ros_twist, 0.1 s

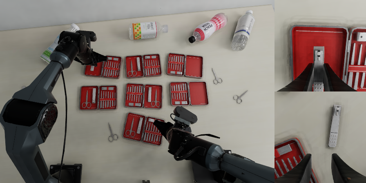R 140 -137 51, 12 -12 -99, -62 -78 2, 28. L 476 177 42, 13 -1 -99, -18 -98 -1, 12. Camera 156 -4 702, 24 -1 -97, -9 -100 -1

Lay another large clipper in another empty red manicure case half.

right_twist: {linear: {x: -0.006, y: -0.036, z: -0.015}, angular: {x: 0.02, y: -0.04, z: -0.14}}
right_gripper: {position: 0.029}
left_twist: {linear: {x: -0.001, y: -0.004, z: -0.028}, angular: {x: 0.00, y: 0.03, z: 0.04}}
left_gripper: {position: 0.000}
